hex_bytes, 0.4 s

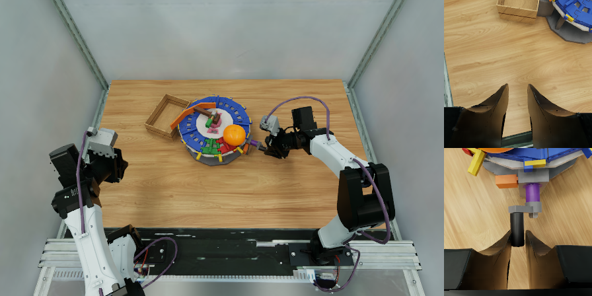R 153 850 481, -69 66 29, 41 2 91, 17. L -325 723 372, 20 54 82, 97 1 -25, 26. Camera 941, -2 86 50, 100 2 0

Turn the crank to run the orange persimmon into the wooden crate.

78F94880F7AA7A27E8FFF800800800800800800B0B
